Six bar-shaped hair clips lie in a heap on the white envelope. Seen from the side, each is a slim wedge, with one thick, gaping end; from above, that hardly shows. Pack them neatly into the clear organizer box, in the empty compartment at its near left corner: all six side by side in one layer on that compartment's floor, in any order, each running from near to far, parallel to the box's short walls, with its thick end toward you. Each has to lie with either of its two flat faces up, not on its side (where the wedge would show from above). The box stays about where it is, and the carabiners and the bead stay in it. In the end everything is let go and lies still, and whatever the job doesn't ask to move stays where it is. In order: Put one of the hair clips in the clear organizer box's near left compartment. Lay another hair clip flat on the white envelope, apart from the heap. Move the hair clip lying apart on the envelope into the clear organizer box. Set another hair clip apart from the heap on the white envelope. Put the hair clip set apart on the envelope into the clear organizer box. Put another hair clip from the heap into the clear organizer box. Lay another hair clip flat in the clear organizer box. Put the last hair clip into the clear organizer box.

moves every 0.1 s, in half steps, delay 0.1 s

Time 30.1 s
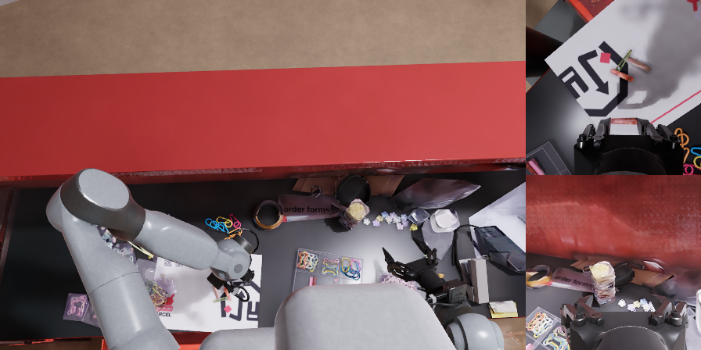C567 R588766314472554579595502532090e610702164 L486806297507600506418502557043e416673308

L524512514510432500490e495574496
L518522509506456499490e500566497
L512532504501480498490
L502528507502492501490
L502520507
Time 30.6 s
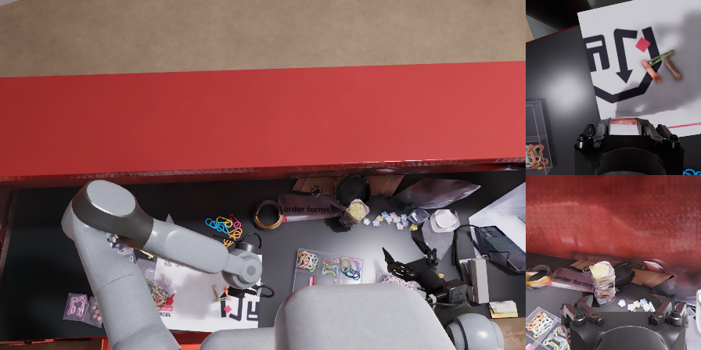C567 R588766314472554579595502532090e610702164 L490811300503599514402500521043e416687308

L502514504500498500490
L500510503
L500508503
L502506504
L500504503502500501517
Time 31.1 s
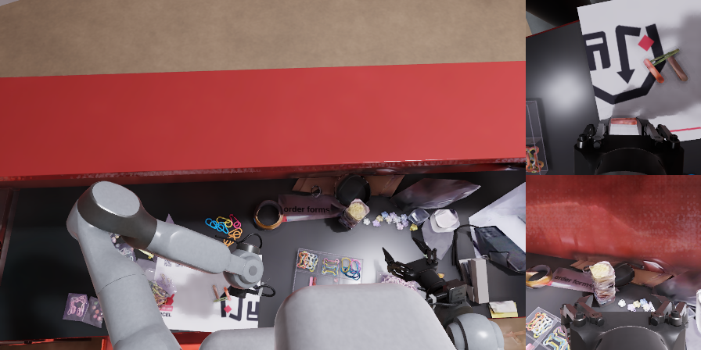C567 R588766314472554579595502532090e610702164 L490813300502599513402500519043e417690308

L500502503502500501517
L499500502500500500514
L499500502500500500505
hold
hold
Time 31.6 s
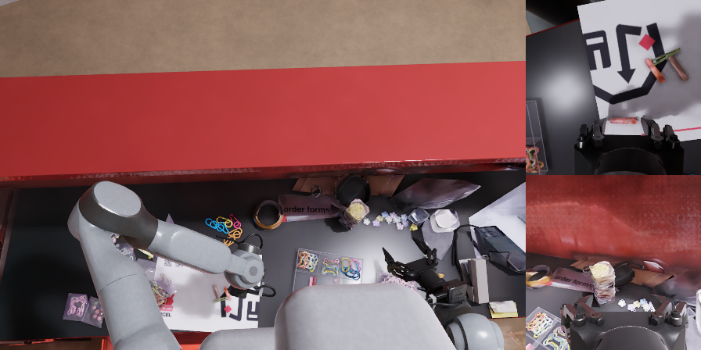C567 R588766314472554579595502532090e610702164 L490814300502599514402500519059e417690308

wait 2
L500500500489498501500
L500498500478498505500
L504494511475498506500
L506496512475498506500e506500502
L503498512486498502500e500506500
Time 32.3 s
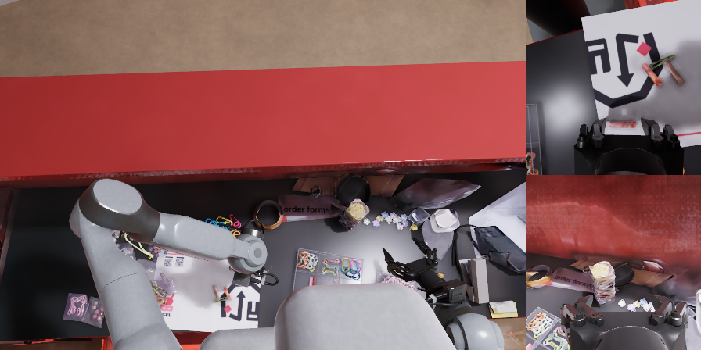C567 R588766314472554579595502532090e610702164 L489814300498600497402499519059e418688309

L505500509
hold
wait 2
L503502500500498500500
L503502500500496500500
L503504500
